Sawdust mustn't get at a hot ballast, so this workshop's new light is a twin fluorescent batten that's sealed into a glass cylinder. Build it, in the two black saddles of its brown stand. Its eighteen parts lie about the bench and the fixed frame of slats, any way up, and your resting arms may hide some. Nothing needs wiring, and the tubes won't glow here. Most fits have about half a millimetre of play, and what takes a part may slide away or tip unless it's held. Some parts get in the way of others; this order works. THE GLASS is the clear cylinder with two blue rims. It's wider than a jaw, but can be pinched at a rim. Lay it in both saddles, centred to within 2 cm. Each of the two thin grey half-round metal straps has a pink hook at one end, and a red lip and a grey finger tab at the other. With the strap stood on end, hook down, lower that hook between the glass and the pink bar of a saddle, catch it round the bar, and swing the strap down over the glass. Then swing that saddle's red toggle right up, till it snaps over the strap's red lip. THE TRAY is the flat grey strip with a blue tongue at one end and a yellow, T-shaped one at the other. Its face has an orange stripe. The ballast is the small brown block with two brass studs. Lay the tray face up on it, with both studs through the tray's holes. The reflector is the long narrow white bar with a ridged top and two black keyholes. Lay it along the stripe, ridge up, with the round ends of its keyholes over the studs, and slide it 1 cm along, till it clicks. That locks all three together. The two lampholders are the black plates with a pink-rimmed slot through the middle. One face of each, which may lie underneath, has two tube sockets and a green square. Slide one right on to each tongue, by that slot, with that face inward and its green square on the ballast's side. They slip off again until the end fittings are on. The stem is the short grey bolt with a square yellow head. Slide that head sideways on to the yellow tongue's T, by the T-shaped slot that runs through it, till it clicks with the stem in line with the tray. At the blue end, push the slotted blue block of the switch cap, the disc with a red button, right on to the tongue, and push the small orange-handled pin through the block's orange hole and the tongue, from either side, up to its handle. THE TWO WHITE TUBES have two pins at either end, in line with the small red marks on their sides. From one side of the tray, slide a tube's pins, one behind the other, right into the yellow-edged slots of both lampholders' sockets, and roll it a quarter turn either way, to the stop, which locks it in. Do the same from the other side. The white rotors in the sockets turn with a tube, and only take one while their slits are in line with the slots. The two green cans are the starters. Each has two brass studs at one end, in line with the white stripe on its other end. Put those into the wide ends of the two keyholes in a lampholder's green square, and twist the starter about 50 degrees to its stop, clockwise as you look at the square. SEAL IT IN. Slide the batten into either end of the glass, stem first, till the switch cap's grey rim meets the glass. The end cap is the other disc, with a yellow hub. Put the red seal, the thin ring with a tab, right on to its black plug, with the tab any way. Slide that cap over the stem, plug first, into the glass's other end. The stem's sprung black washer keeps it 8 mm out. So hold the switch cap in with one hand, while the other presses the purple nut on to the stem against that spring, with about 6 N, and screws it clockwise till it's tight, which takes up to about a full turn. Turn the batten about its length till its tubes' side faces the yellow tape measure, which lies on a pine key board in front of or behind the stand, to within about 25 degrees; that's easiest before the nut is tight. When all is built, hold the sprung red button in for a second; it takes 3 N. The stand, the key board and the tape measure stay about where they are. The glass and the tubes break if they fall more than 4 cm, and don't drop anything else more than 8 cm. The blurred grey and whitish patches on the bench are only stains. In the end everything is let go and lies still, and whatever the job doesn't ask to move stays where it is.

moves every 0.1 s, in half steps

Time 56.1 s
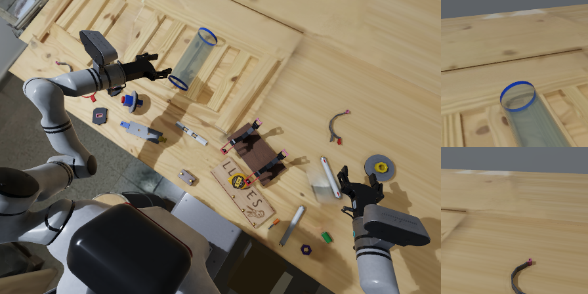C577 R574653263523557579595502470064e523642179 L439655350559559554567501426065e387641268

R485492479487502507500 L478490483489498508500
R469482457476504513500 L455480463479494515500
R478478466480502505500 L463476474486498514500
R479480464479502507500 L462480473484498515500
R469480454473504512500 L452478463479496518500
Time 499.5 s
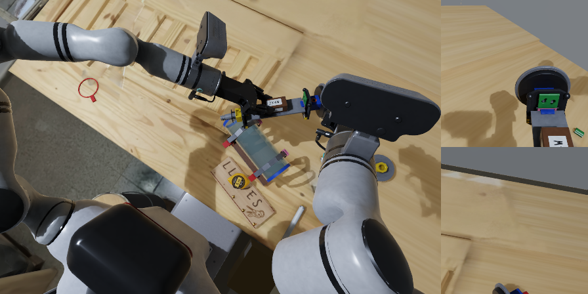C577 R551604288540568561590484458010e555562203 L518627300582555485506465406030e400563306

R508472520506498492491e497504511 L537494492496504504490
R510470521507498490491e497504511 L537492495494502503490
R507474521506498492491 L537492492494502503490
R506480517504498493491 L528496492
R503484514506498494491 L524494496499502501490e521514502
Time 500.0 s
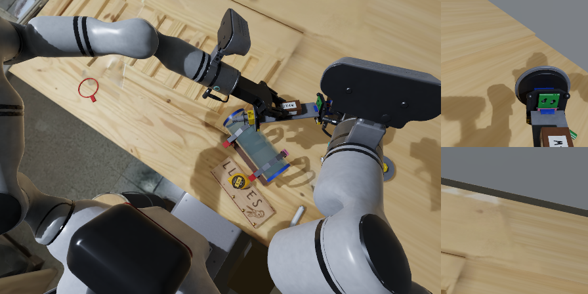C577 R553597292544562565589480459010e554561205 L525626298580557481506461408030e409563305

R503486511504498496491 L520494497497502503490e517516503
R501488510501498496491 L517496503
R503488509501498496491 L516498502500500500490
R503490509503498497491 L517494500497500500490
R504490510503500497491 L517494500
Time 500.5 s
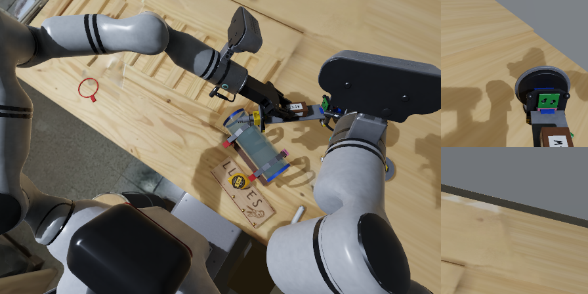C577 R554594294545559567589478460010e553561205 L528626297578558478506459409030e413566305

R506492506 L516492499
R500496503 L508492500
L504494504
L504494504
L504494504
L504494504
L504496507
L504496507
L504496504
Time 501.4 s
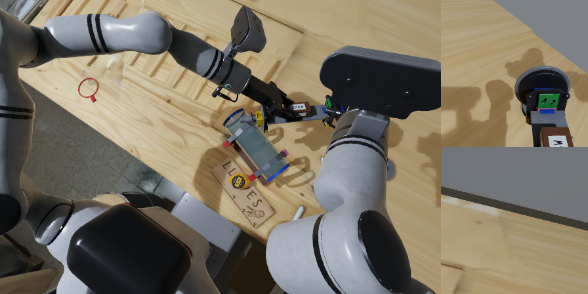C577 R554593295546558567589477460010e553561206 L529626297578558478506458409030e414566305

L503496503
L503496503
L503496503
L503496503
L503496503
L501496501
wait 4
R500518508
R500536514
R497548517500496500491
R498546518
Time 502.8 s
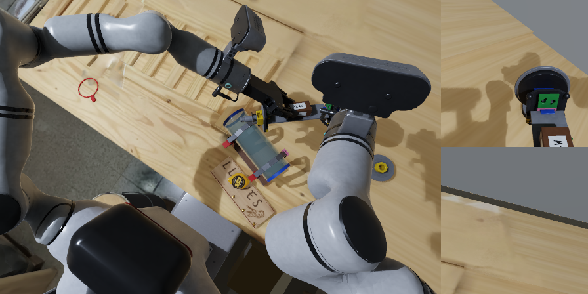C577 R554600298545558568589477460010e554565207 L530625297579558479506459409030e414566305

R500546517
R497544520499498501491
R496540518
R500534514
R500528511
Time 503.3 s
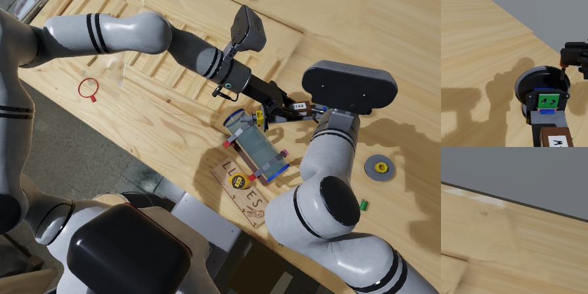C577 R554610302544559568589477462010e554570210 L530625297579558479506459409030e414566305

R500516506
R499512504
R500512506
R499516507
R500514506499498501491
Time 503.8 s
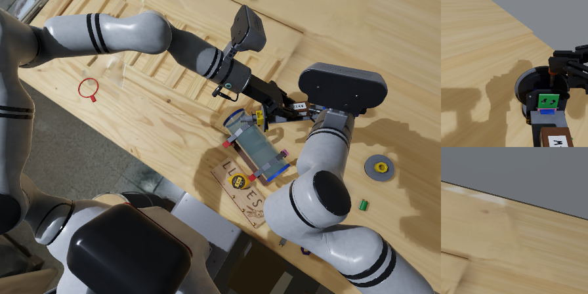C577 R554614303544559568589477462010e554573211 L530625297579558479506459409030e414566305

R500514506
R500512506e500520506
R499510504e500518506
R499506501
hold
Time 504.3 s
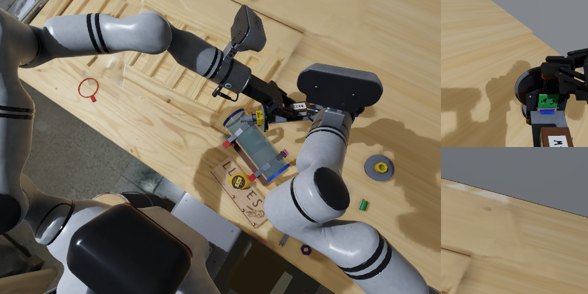C577 R554616305543559568590477463010e554576212 L530625297579558479506459409030e414566305

hold
hold
R503504497
R503506494501502501491
R501504496
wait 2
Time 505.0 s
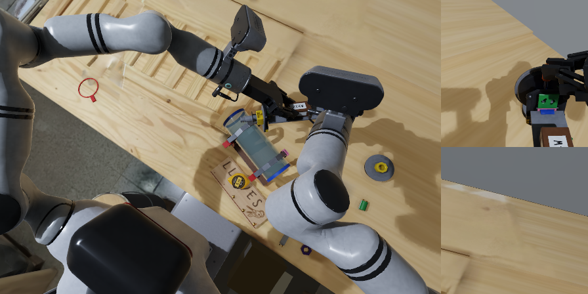C577 R554617304544559568590478462010e555576211 L530625297579558479506459409030e414566305

hold
R499502499499502499491
R499504499
R497504500
R499504499
R500504497
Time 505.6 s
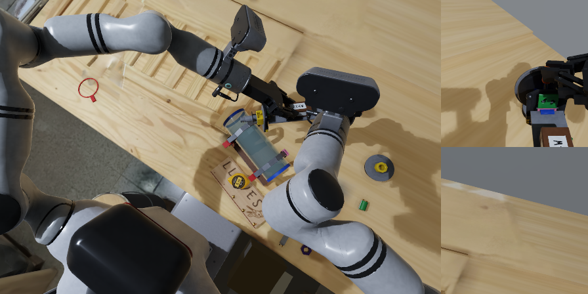C577 R554618303545559567589477461010e555576212 L530625297579558479506459409030e414566305

R500504497
R500504497
R500504497
R500504497
R500506497
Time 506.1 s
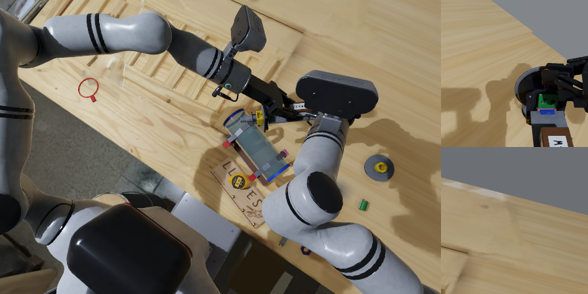C577 R554619303545559567589477461010e555577212 L530625297579558478506459409030e414566305

R501504499
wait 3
R501504499
R500504497
R500504497
R500506497
R500506497
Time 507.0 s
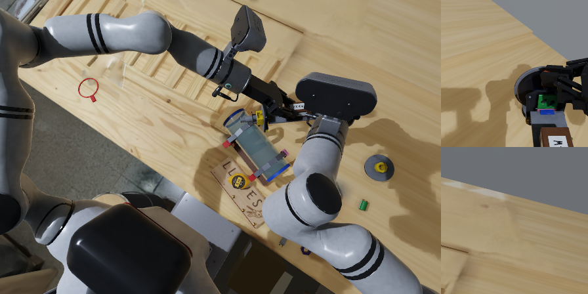C577 R554620303545559567589477461010e555577211 L530625297579558478506459409030e414566305

hold
hold
hold
R500500500500500500514
R500500500500500500506
hold
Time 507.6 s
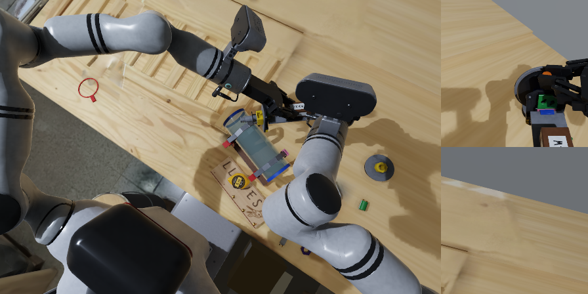C577 R554620302545559567589477461017e555577211 L530625297579558478506459409030e414566305

hold
hold
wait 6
R489486486
R480474472
R480466469
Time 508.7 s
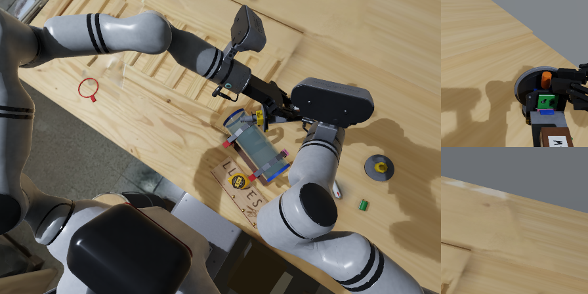C577 R551617299544560567589478461016e555576211 L530625297579558479506459409030e413566306

R483466466
R492478480 L477496517493490490490
R500492494 L454490534487480479490
L437504548489478480490
L436514549490480484490
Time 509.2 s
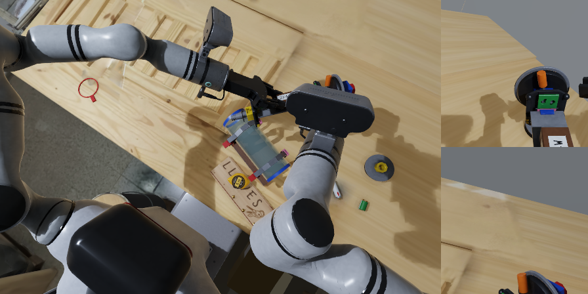C577 R549614295544559567589477461016e555573210 L523623302587547484509453412030e401571308

L436518543489482486490
L437522542489486486490
L439526540487488487490
L439530535486488489490
L460522517490492493490
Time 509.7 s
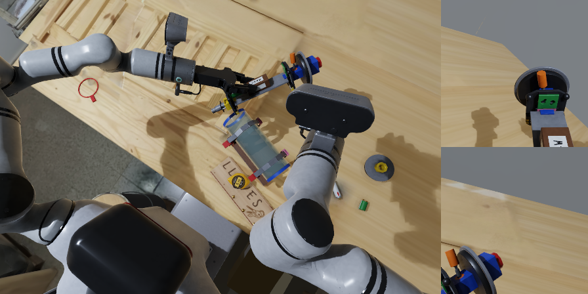C577 R549614295544559567589477461016e555573210 L506628315594533493514444418030e380588305

R482502513501502510540 L462522515492494491490e458560477
R463504525504502518540 L453518521492494486490e452578466
R450506532505500523536 L440534533489490486490
R467506521503500514517 L463524517492494491490
R467504521503500514507 L466522514490494490490
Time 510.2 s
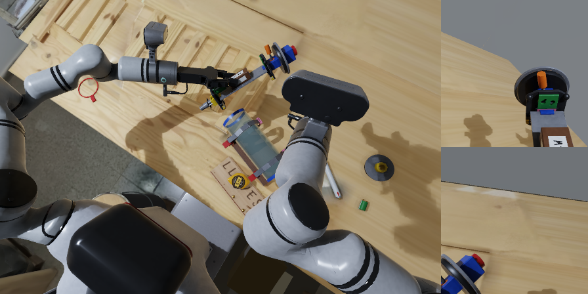C577 R543614300538562568591489459062e553574214 L496632321597524498514438422030e371602299

R457506528504502521500 L456520521490492484490
R449508533504500524500e484524532 L443534533485488484490
R467506521501500513500e488520523 L467520512489496489490
R463508522501502516500 L473524510489494486490
R449508533503502525500 L465530515487492476490
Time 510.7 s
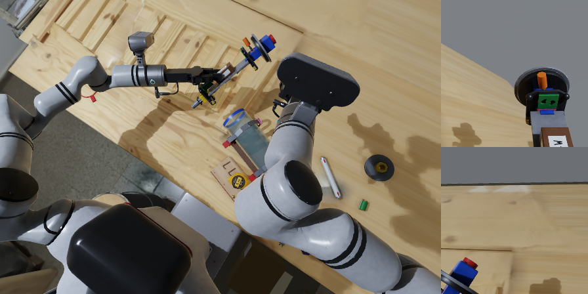C577 R532616307528567569590508457063e549578221 L485639329599510505510431428030e367615289

R452506531503500523500 L463536517486490480490
R450508532501502524500 L487512498490498490490
R440508539501504530500 L503494489497502494490
R450506529501502521500 L504494493
R449508528500502523500 L503496492
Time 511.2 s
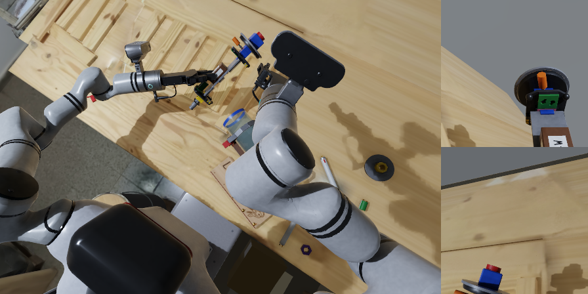C577 R520617315515570570585527454063e544580227 L481642331600504508508427432030e369622285

R443508536500502528500 L501496493
R450506529500500523500 L501494493
R452508528498502521500 L503494492
R450506532498504524500 L503496492
R450506529498502521500 L503496492
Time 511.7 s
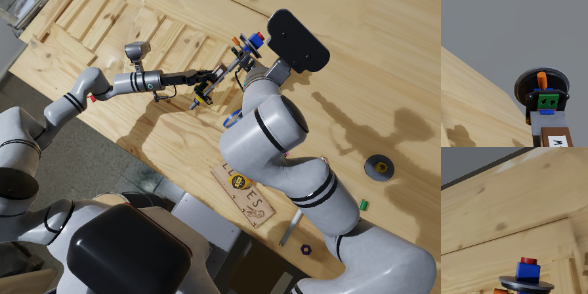C577 R508619324502572569576544451063e539583233 L481642331600504508508427432030e368622285

R470504515498500513500e481514515 L501496493
R474504511498500510500e483514514 L501496493
R477506514497502511500 L503494492
R474506514497502511500 L504494493
R479502513500502508500 L504496493
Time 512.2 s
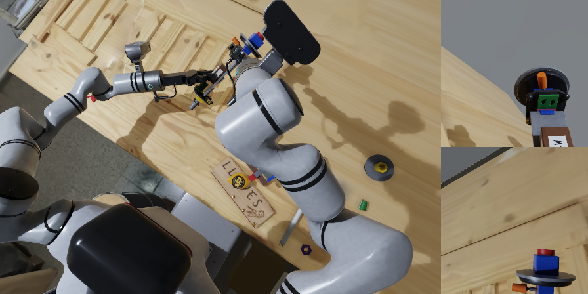C577 R503619327497573568571549450063e535584236 L481642331600504508508427432030e368622285

R482502510500500508500 L501496493
R484502510499500507500 L501496493
R486502508499500507500 L503494492
R483502508500500506500 L503494494
R486502508500502506500 L503496494
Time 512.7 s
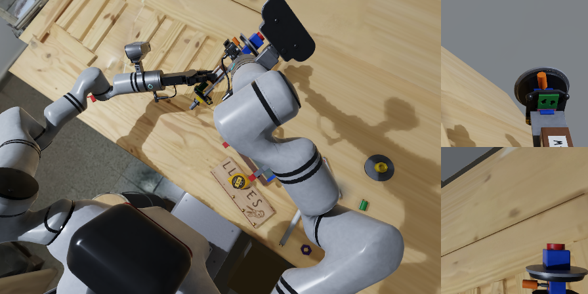C577 R499620329493574567567553448063e533585237 L481643331600504508509427432030e368622285

R489502506 L503496492
R496502501 L503494492
L503494492
L503494492
L503494492
L503494492
L501496493
L501496493
L503496494
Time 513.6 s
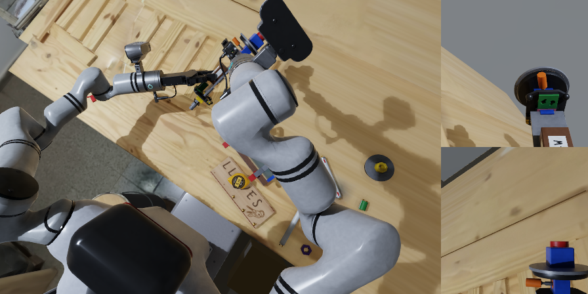C577 R498620330493573567566554448063e532585238 L481642330600504508508427432030e368622285

L501496496
L501496496
L501496496
L501498496
L501498496
L501498496
L503498497
L503498497
L501498496
L501498496
L501498496
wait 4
R503504511499498501500
R507508518
R507508518497500503500
R501504510
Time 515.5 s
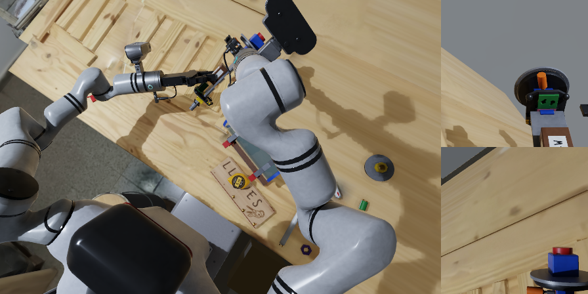C577 R500622333491574566566554448063e531585238 L481642330600503507507427432030e368622285

R500502508
R500504511
R503506511
R503506511499500501500
R503504511
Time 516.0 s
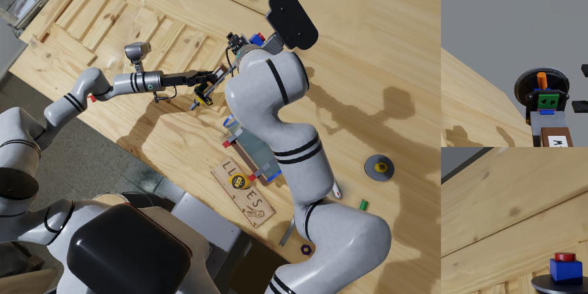C577 R501623335491575566566554448063e529585239 L481642330600503507507427432030e368622285

R500502508
hold
hold
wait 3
R500504503
R499508507
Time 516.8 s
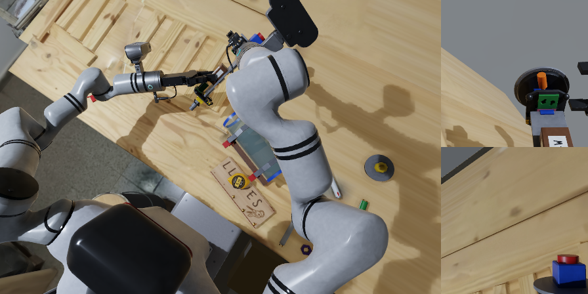C577 R501623337490575566565555448063e528585240 L481642330600503507507427432030e368622285

R499508504
R500508506
R500510508
R500510506
R499510507
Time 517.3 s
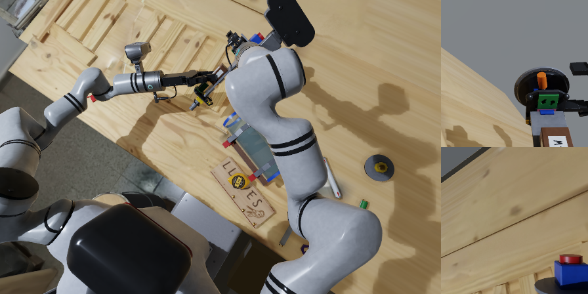C577 R500625338490575566565555448063e527586240 L481642330600503507507427432030e368622285

R500510508
R500508506
R500508506
R500510508
R500510508
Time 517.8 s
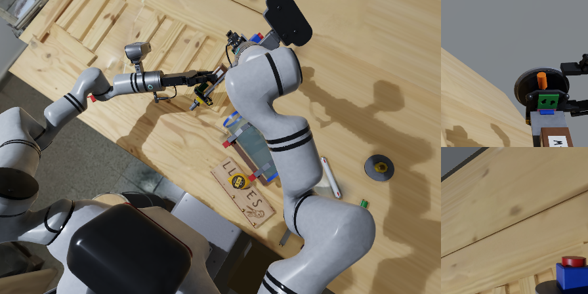C577 R500628340490575566565555448063e526586241 L481642330600503507507427432030e368622285

R499508507
R500510508
R500510506
R500510506
R500510508
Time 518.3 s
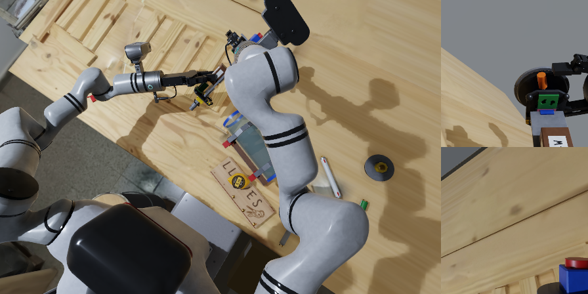C577 R500630342490575566565555448063e524587242 L481642330600503507507427432030e368622285

R501508507
R499508507
R500510508
R500510506
R500510506
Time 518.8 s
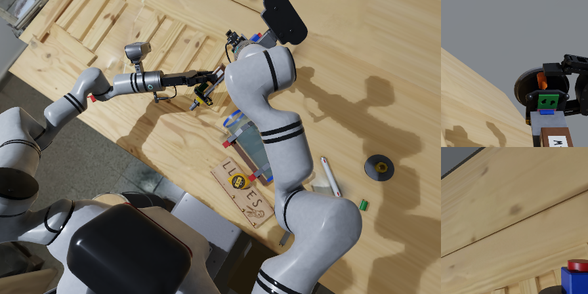C577 R499632344490575566565555448063e523587242 L481642330600503507507427432030e368622285

R500510508
R499508507
R499508507
R500510508
R500510506
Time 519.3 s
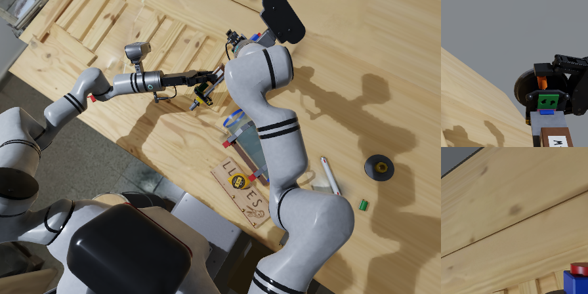C577 R499634346491575566565555448063e521588243 L481642330600503508508427432030e368622285

R497504503
hold
hold
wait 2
R501500499500500500495
R500500500500500500495
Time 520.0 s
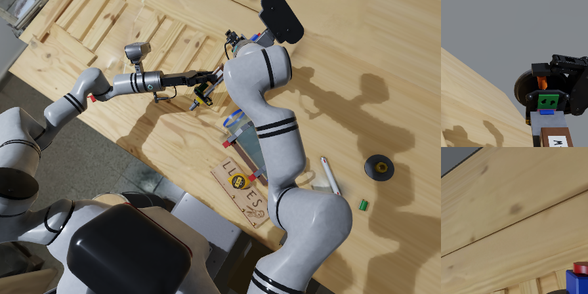C577 R499634346490575566565555448061e520588243 L481642330600503507507427432030e368622285

R501500499500500500495
R503500500500500500495
R501500501500500500495
R500498500499500501495
R500498500500500500495
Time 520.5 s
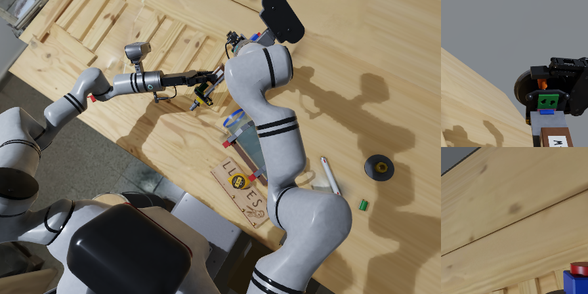C577 R499635346490575566565554447056e520587243 L481642330600503507507427432030e368622285

R500498500500500500495
R500498500500500500509
hold
hold
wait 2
R500498497
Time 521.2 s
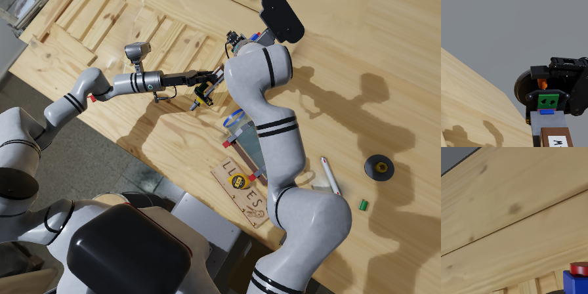C577 R499634346491575566565554447056e520587243 L481642330600503507507427432030e368622285

R500496497
R501496496
R501494496
R501494496
R501494496
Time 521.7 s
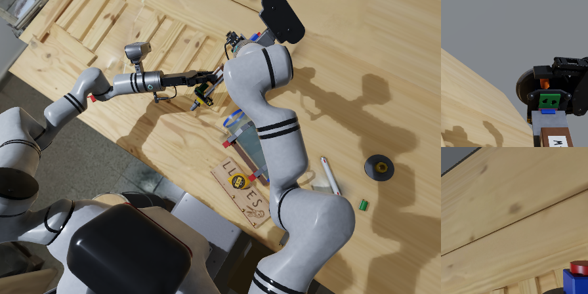C577 R499633345490575565565554447056e521587243 L482642330600503507507427432030e368622285

R503494497
R503494497
R504494496
R504496496
R503498497
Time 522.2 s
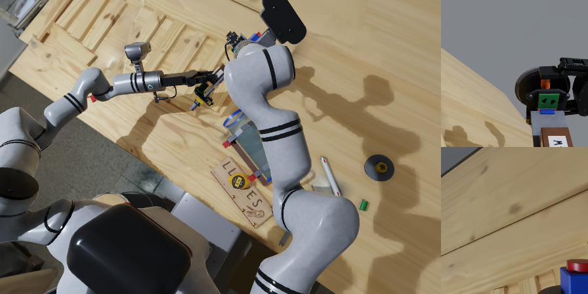C577 R499632344490575566565554448055e522587243 L482642330600503507507427432030e368622285

hold
hold
hold
R503500500500500500507
hold
hold
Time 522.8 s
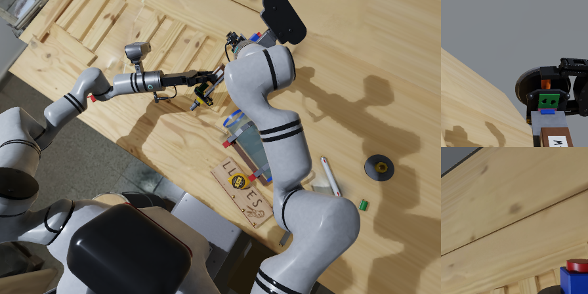C577 R499632344490575565565554448055e522587242 L482642330600503507507427432030e368622285

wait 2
R503500500500500500505
hold
R503500500500500500490
R504502499
R504502499
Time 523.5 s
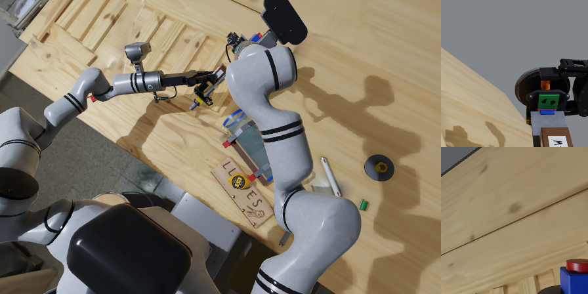C577 R499633344490575565566554448055e523587242 L482642330600503507507427432030e368622285

R504502499
R504502499
R506502497
R506502497
R504502499
